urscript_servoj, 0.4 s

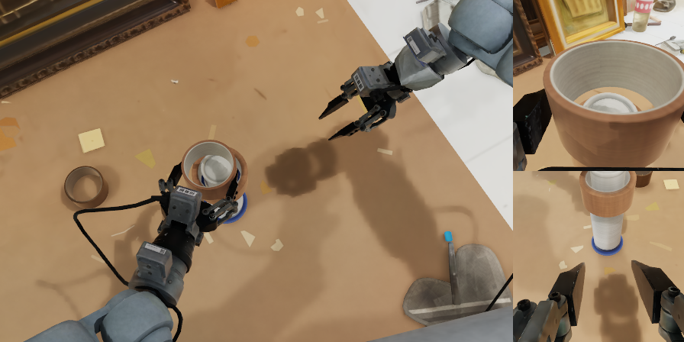R joints -11 38 -42 73 30 6 -68, 453 -146 269, -10 74 -67, 99 14 0, 42. L joints 39 -32 53 -112 -46 -16 -31, 426 66 284, 80 -51 -31, -52 -85 4, 86. Camera 112 67 1190, 30 -7 -95, -24 -97 0
servoj([-0.1842, 0.6714, -0.7350, 1.2769, 0.5226, 0.1083, -1.1836]) # right
rq_move(150) # right
servoj([0.6851, -0.5526, 0.9251, -1.9523, -0.8044, -0.2835, -0.5474]) # left
rq_move(39) # left

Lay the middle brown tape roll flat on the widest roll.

servoj([0.6808, -0.5875, 0.9293, -1.8892, -0.7552, -0.3240, -0.5259]) # left
rq_move(141) # left
